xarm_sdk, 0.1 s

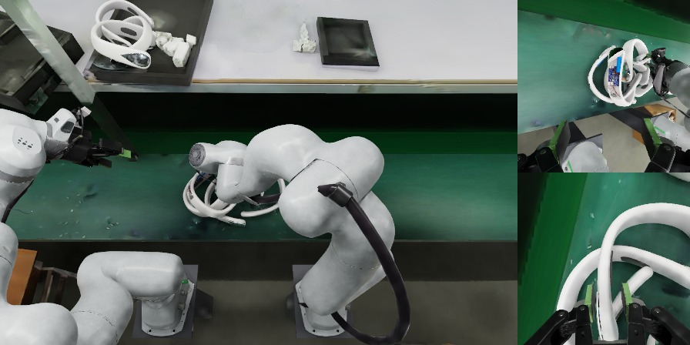R 427 -4 109, 32 -40 -86, -94 -27 -22, 36. L 332 376 352, 21 -51 -83, 5 -84 53, 88. Camera -102 -48 1116, 46 0 -89, 0 -100 0
right.set_servo_cartesian([426.7, -4.4, 108.9, -165.5, -27.6, -80.8])
right.set_gripper_position(354)
left.set_servo_cartesian([331.9, 376.5, 352.0, 147.4, -8.8, 8.8])
left.set_gripper_position(850)

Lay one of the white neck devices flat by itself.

right.set_servo_cartesian([438.8, -7.2, 88.4, -164.2, -27.9, -81.9])
right.set_gripper_position(353)
left.set_servo_cartesian([332.0, 376.2, 351.9, 147.4, -8.8, 8.8])
